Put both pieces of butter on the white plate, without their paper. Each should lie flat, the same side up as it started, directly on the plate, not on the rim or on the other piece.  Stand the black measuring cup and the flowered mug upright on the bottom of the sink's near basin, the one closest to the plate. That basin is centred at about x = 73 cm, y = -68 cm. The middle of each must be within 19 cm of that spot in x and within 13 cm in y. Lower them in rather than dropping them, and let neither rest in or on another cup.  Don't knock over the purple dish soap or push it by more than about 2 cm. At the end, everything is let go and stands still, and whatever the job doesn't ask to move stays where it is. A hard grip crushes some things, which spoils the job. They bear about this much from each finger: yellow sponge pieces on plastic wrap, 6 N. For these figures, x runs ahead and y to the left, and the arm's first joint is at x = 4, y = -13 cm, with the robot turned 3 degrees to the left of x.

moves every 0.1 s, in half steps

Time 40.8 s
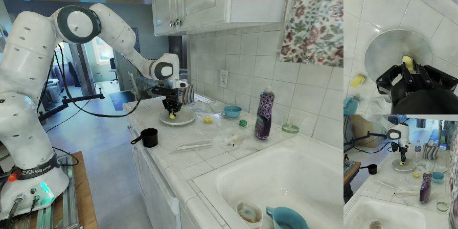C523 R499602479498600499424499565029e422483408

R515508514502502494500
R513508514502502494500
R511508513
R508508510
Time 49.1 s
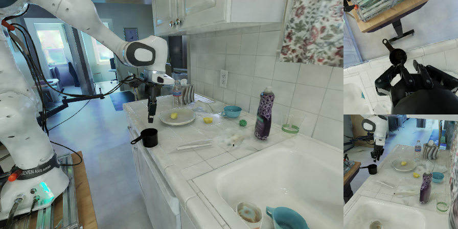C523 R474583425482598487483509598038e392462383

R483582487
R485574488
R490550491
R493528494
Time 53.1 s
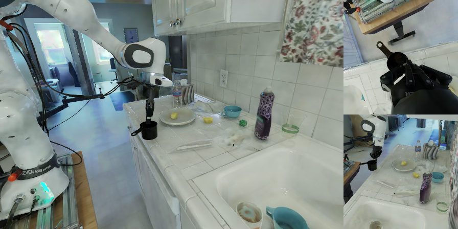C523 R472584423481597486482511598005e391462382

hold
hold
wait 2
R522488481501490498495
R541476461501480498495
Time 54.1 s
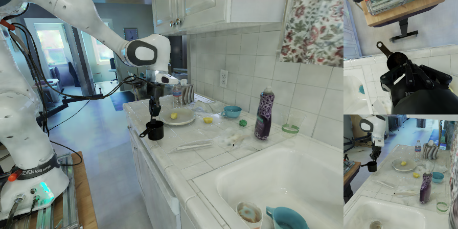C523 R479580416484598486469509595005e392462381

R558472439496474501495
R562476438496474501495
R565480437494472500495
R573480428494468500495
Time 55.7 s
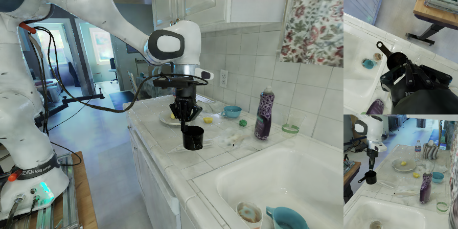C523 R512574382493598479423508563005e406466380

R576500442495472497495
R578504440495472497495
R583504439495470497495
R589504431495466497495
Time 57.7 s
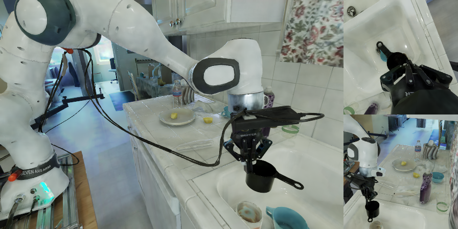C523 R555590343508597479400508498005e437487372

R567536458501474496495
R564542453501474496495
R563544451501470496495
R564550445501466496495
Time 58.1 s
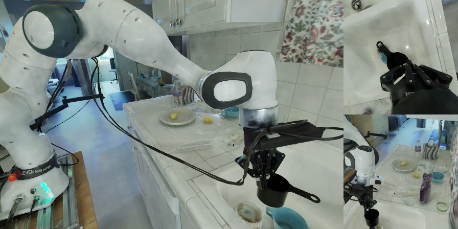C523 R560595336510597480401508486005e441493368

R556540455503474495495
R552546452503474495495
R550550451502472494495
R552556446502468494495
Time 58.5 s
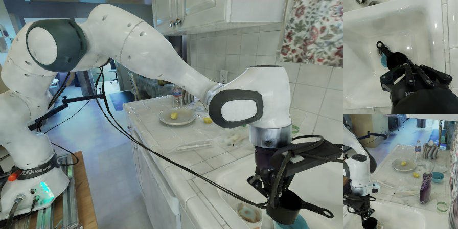C523 R565603326513598483405508471005e446501362

R546548459502476494495
R543558462502478494495
R542566468502480494495
R542576468501478496495
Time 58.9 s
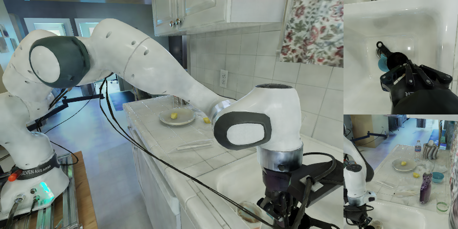C523 R568611320515598484408508462005e448508357

R538564475501484496495
R537570479502486494495
R536576483502488494495
R533584484502488494495
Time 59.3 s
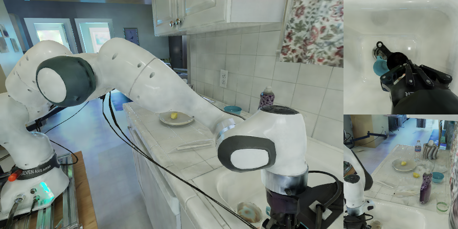C523 R570623315516598486411508454005e451518354

R530570489502490494495
R529570491500492494495
R528566495500494494495
R528562497500494494495
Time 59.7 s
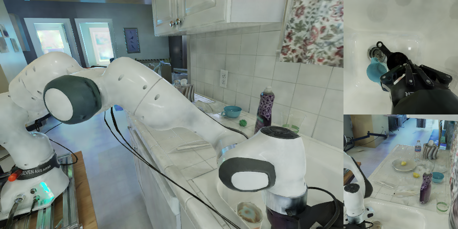C523 R571635314516598487413508452005e453527352

R525556498500496494495
R523548498500496494495
R523530498500496494495
R521522499500496494495
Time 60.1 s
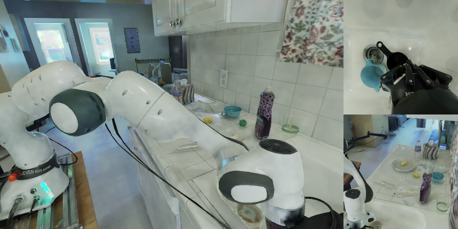C523 R571642313517598487413508451005e454533351

R520518501
R518518503
R518520503
R518522503
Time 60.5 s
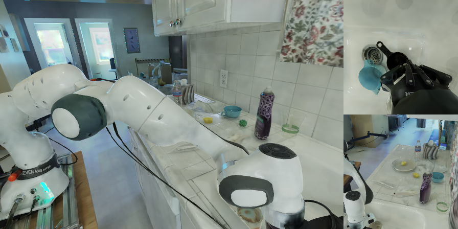C523 R572644313517598487414508451005e454536351

R518522503
R516520502
R515512504
R515506504
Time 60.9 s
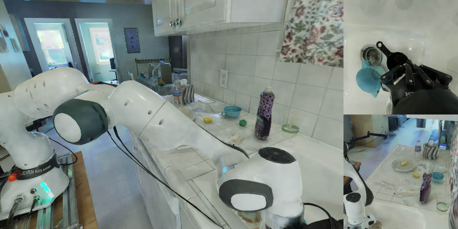C523 R572647313517598487414509451005e454538351

R515504504501498496523
R514504504501498496523
R514504504501498496522
R510504503501498498513
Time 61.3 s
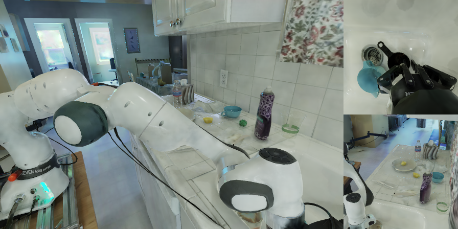C523 R573647313518598487414510450026e454540351

R508502502501498498505
R504502501
hold
hold
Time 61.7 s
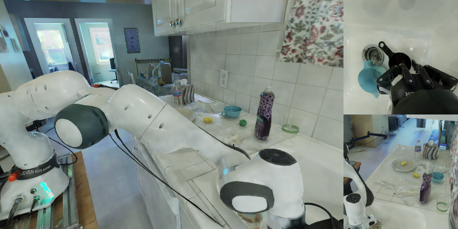C523 R574647313519597488414511450028e454541351

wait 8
R498474501
R498448501
R495404509499504502524
R491366518499506504524
R483346541502516507521
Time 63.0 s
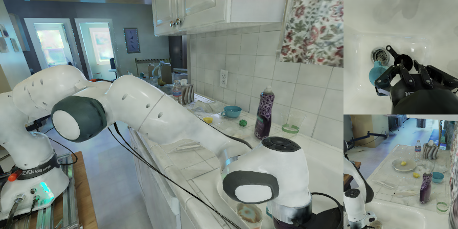C523 R577636313523597487415513450044e454534351

R471340563503524511512
R465352592505536514500
R464368612506546516500
R462390625506554516500
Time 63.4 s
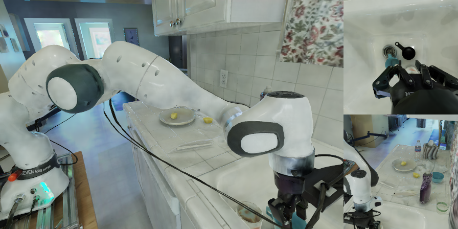C523 R578614326518598488408513463052e453520357

R466406626504558516500
R468426612505556514500
R472438596503552511500
R478446583504548509500
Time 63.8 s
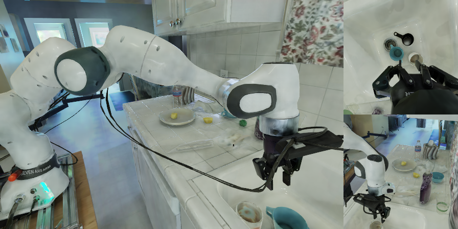C523 R577603345511599487402509485052e452514365

R480460551502536507500
R484462552503536505500
R484460560505538505500
R482452574505542505500
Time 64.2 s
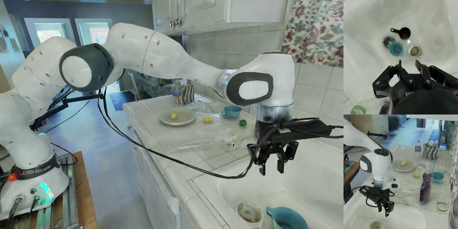C523 R576598353508599488400508500052e452513369

R483448587507544506500
R481448592505544505500
R480450590505544505500
R478456589505544505500
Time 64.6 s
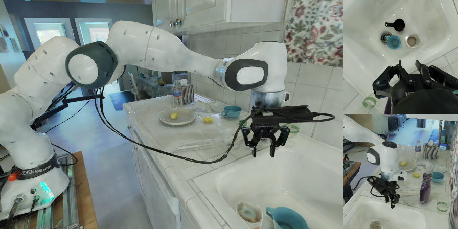C523 R575593365505599491402507516052e452513374

R476458591507546506500
R475462586507544504500
R470466587505544503500
R466470588505544503500
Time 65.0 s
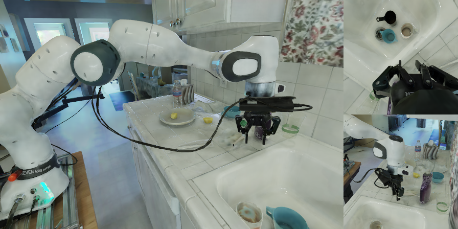C523 R574589381504600495407506536052e452512379

R462474589505544505500
R453482589507544506500
R446490587507544504500
R440496585507544504500
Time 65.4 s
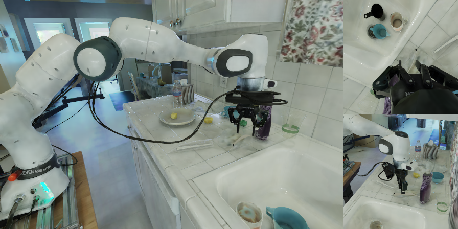C523 R571588396503600498415503553052e450509383

R450494557503534503500
R448498556504532501500
R447502558504534499500
R442506569506540500500
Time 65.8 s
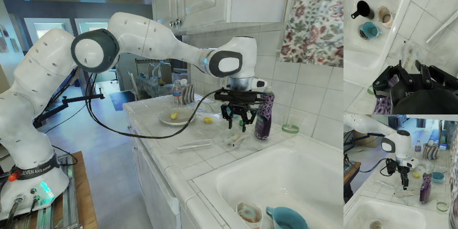C523 R567589406504600501423502563052e447504387

R448504556504534499500
R447502560502534499500
R448500563502538499500
R445500572504542499500
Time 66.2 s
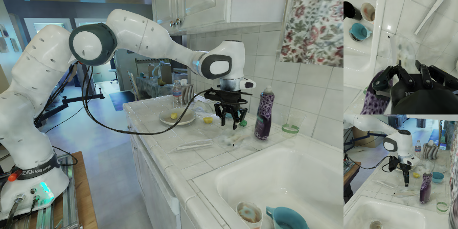C523 R562591418505600503432501574052e444500391

R453498554502534501500
R454496556502534501500
R457494559502538501500
R456492571502542499500
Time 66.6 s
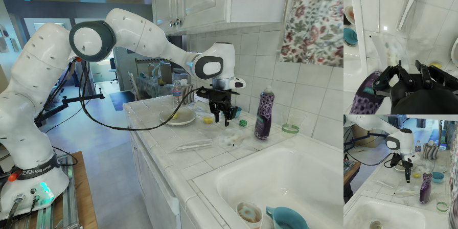C523 R558592429506600504443500582052e441498395

R463492552501534498500
R466488557500536500500
R467486560500538500500
R470484566499542502500
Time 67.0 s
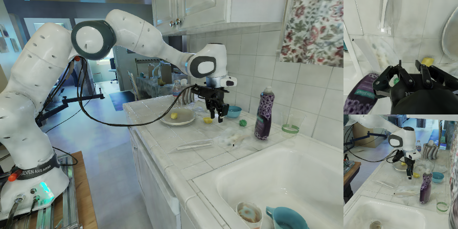C523 R554592440507600504456500590052e439497399

R473482578499544502500
R477482579499544502500
R483482572498542501500
R487488557497536503500
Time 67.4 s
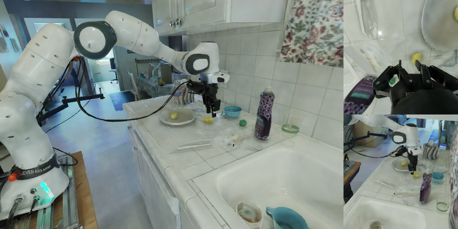C523 R550590453509600503472499596052e437497404

R492498544497530505500
R496504532497526505500
R500508525497524503500
R498508522497520503500
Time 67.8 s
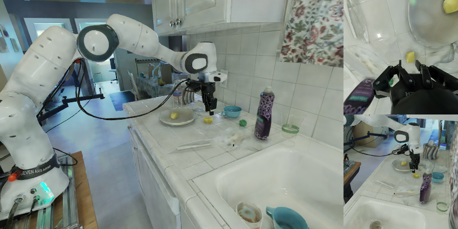C523 R550591458508600503480499598052e437499407

R497506520497518503500
R495502519497518503500
R495502517497518505500
R495500517497516505500
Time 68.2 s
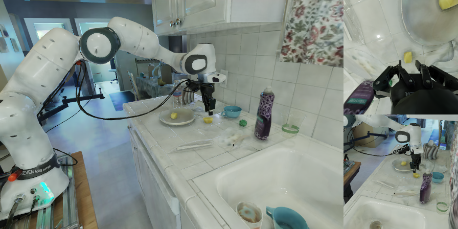C523 R550592461508600502485499599052e438501409

R496500514497514505500
R495500509497512503500
R497498505497510503500
R496498501497510503500
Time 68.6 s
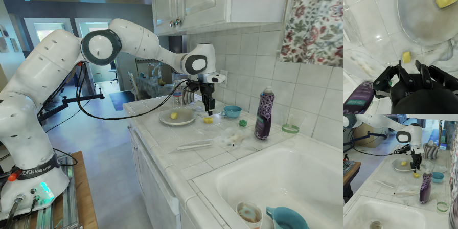C523 R550592463508600502487499599052e438503410

R496496501497510503500
R494496498497510503500
R496496501497506503500
R498498501
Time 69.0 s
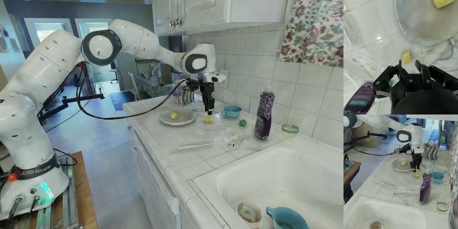C523 R549592463507600501490500600052e438503410

hold
hold
hold
hold
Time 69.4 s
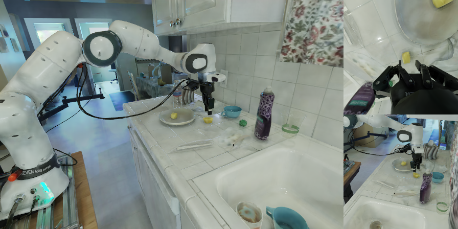C523 R549592463507600500491501600052e438504411

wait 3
R496516499502502501500
R494534498502506501500
R496554499
R501568498
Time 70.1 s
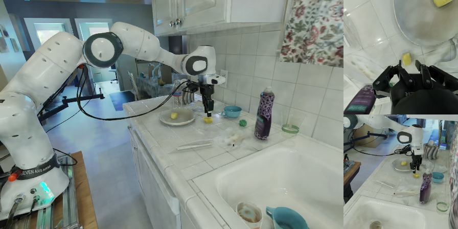C523 R548596463505600500493501600052e439506411

R504564499
R506558500
R504536499501502496483
R504518501503502497483
